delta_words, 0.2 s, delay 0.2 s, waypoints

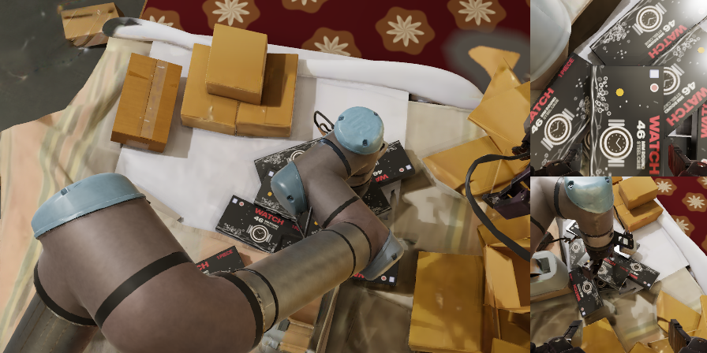R 352 867 355, -30 93 22, 59 0 81, 87. L 156 1177 422, 4 100 -5, -39 6 92, 87. Camera 1271, 0 92 38, 100 0 0

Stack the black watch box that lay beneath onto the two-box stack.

R left 1 tipaway 0 open 1 L left 1 down 24 tipaway 0 open 1
